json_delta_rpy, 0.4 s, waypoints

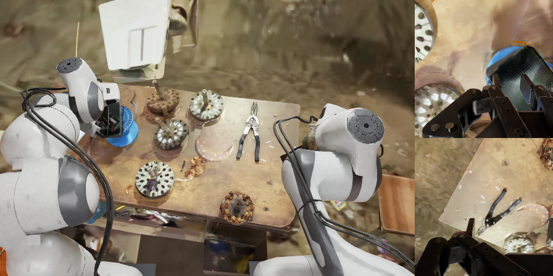R 332 -296 334, 27 7 -96, -36 93 -4, 88. L 531 327 164, 0 -2 -100, 55 84 -2, 31. Camera -34 -38 1170, 45 1 -89, -2 -100 -2

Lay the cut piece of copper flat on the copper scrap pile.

{"right": {"position": {"x": -8.5, "y": 6.0, "z": -31.5}, "rotation": {"roll": -2.5, "pitch": 5.9, "yaw": 11.0}}, "left": {"position": {"x": -87.4, "y": -21.4, "z": -10.1}, "rotation": {"roll": 0.4, "pitch": 0.2, "yaw": -3.6}}}
